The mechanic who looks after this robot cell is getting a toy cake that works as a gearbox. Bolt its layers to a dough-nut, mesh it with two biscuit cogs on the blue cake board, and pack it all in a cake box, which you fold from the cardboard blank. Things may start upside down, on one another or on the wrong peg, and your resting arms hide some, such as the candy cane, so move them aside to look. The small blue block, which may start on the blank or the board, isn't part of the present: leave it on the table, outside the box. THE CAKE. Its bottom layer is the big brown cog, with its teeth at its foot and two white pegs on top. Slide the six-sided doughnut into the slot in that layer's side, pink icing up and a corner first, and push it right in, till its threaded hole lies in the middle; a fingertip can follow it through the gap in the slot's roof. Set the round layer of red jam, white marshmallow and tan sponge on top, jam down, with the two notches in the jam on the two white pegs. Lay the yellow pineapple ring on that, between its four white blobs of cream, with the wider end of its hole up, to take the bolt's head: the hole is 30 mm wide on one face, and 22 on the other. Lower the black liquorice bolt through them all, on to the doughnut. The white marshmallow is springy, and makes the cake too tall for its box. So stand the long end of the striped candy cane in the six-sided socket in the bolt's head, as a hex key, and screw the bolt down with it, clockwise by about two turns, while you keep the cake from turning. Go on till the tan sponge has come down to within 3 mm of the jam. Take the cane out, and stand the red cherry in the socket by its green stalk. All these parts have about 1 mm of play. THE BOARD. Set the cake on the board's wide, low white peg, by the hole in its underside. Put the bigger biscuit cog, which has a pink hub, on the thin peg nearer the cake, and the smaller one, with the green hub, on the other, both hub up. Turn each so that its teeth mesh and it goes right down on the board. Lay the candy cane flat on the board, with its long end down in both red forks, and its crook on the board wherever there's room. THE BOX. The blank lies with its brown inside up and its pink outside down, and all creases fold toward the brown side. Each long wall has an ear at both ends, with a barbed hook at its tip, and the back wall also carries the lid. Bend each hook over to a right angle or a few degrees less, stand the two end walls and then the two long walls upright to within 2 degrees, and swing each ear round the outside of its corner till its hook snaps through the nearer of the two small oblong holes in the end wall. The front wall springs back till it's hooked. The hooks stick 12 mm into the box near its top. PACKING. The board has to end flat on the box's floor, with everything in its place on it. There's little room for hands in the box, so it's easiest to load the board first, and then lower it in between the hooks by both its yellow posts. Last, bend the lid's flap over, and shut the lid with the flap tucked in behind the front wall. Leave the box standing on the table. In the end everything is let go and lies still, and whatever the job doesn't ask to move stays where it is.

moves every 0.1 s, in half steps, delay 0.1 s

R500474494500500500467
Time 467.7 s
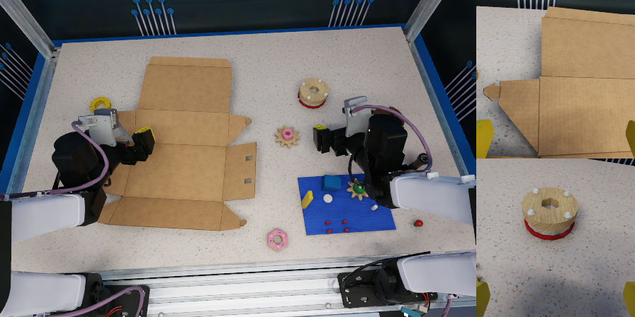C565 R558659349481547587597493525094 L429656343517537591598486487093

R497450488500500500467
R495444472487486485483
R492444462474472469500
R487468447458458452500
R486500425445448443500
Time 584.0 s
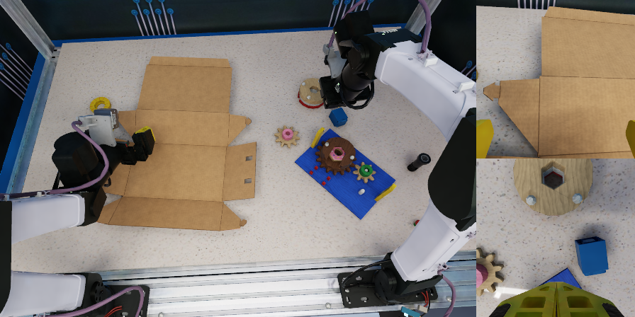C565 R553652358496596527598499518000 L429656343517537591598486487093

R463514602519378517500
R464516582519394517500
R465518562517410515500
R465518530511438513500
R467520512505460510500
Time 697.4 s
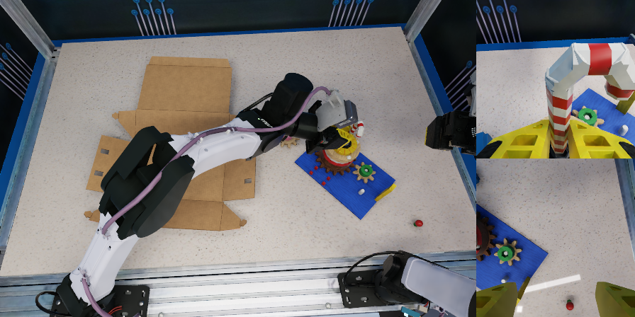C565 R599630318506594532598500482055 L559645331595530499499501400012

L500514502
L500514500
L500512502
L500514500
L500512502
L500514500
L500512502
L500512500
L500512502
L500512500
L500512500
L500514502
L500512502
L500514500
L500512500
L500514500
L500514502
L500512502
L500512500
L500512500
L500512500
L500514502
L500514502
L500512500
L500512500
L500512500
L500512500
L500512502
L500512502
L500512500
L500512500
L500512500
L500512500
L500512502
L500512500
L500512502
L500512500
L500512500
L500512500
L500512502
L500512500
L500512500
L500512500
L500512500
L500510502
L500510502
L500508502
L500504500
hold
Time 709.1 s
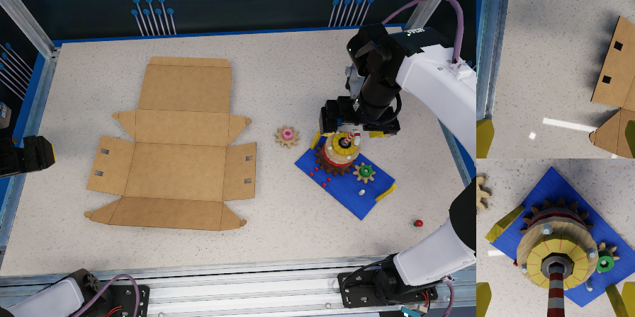C565 R558646332499600501600501497092 L391630307491594534597501524092

R502502496 L506496492
R500502496 L504496492
R502502496 L502494492
R500502496 L502494494
R502502496 L504494494
R500502496 L504494494
R502502496 L504494494
R500502496 L502494494
R502502496 L502494494
R500504492 L502494494
R499504490 L504494496
R497502490 L504494496
R500498494 L502494496
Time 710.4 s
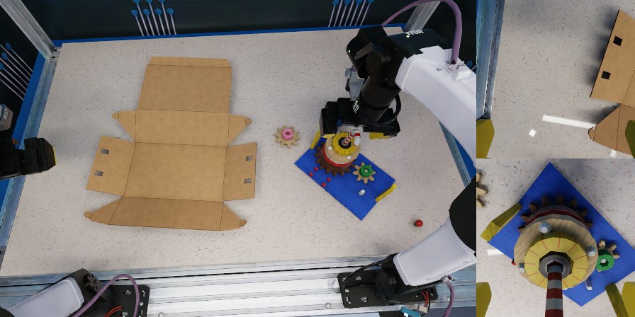C565 R558647331499600499600501496092 L391631306492594533597500524092

R500496496 L502494496
R500496496 L502494496
R500496496 L502494496
R500496498 L502494496
R500496498 L502494496
R500496498 L502494496
R500496498 L502494496
R500496498 L502494496
R500496498 L502494496
R500496498 L502494498
R500496498 L502496500
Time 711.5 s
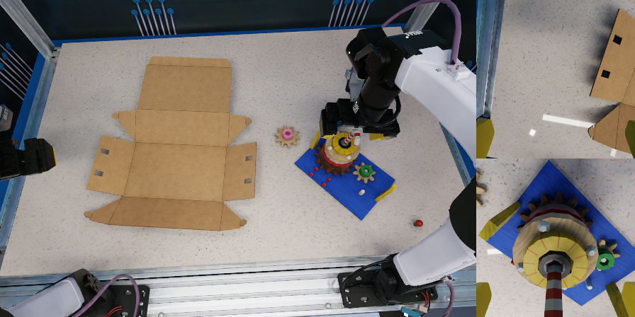C565 R558647331499600499600501496092 L392630306492594533597500524092

R500496498
R500496498
R500496498
hold
hold
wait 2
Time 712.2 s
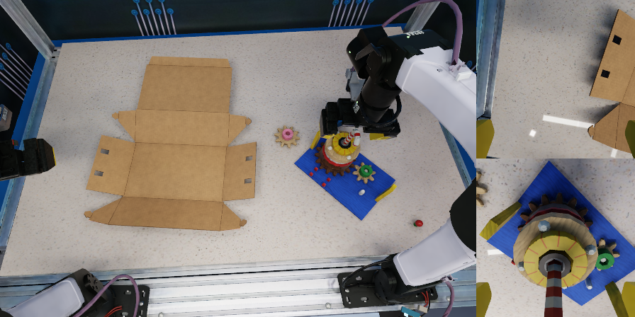C565 R558647331499600500600501496092 L392630306491594533597501524092

hold
hold
R500500498500498500460
R500500500500498500460
R500500500500498500460
R500502500500498500460
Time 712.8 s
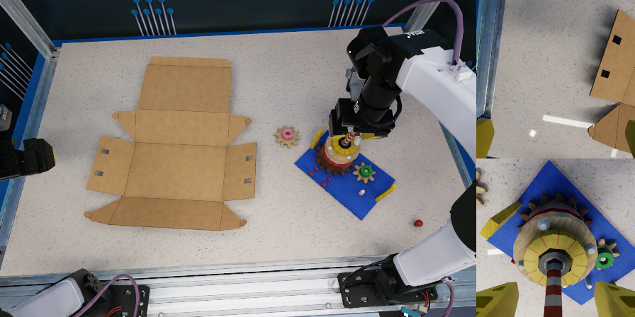C565 R558646331499600500600501496049 L392630306491594533597501524092

R500502500500498500460
R500502500500498500475
R500502500500500500490
R500502500500500500491
R500502500500500500491
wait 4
R498506500
R498516500
R498528502
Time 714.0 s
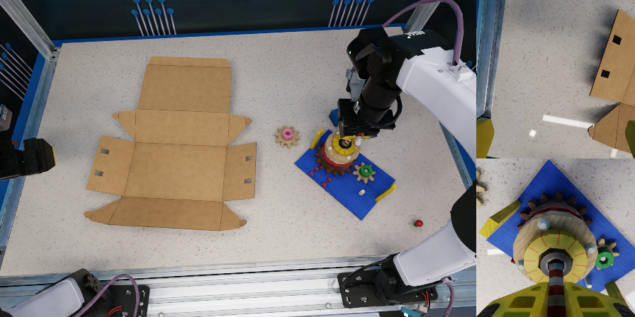C565 R558646330499600500600501496010 L392630306491594533597501524092

R498534502
R498538502
R498542504496538500491
R498546504494578500491
R498550504492610500491
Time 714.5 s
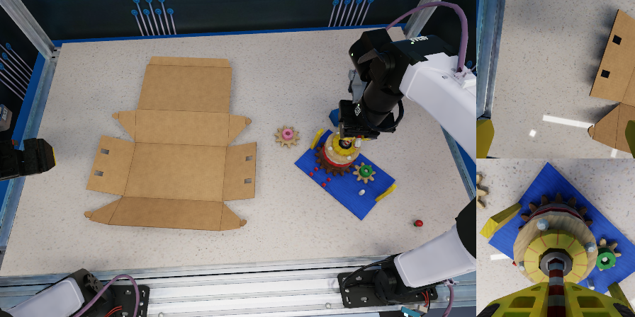C565 R558646330499600503599502489010 L392630306491594533597501524092

R500552504490628501491
R500554504490638503491
R500556502488642503491
R500558502488644503491
R500558502488646503491
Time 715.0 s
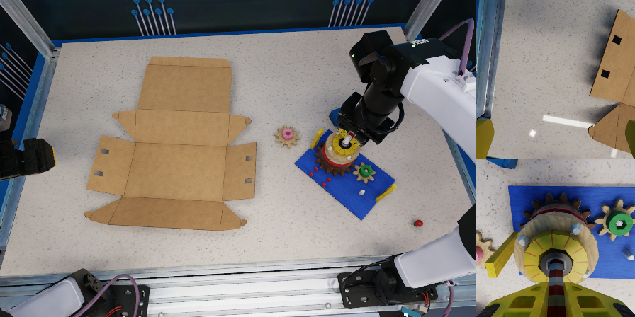C565 R558647330498600504572504430010 L392630306491594533597501524092

R502560502486646501491
R504560502486648501491
R504560502486608499491
R504562500486568497491
R504564500486536497491
